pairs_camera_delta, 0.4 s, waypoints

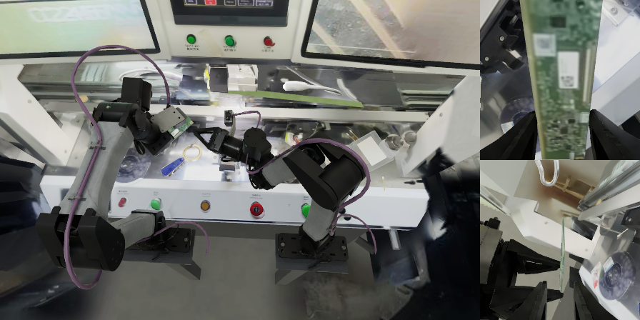R -119 -77 785, -91 -39 16, 13 11 99, 19. L -220 -59 785, 11 12 99, 68 72 -16, 38. Camera 857, -1 -49 -87

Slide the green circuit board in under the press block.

R: position x=-4 y=-10 z=-3 rotation rx=+1.2 ry=+0.1 rz=+1.2 grip=-1 | L: position x=+0 y=+0 z=+0 rotation rx=-0.7 ry=+0.0 rz=-0.5 grip=-10
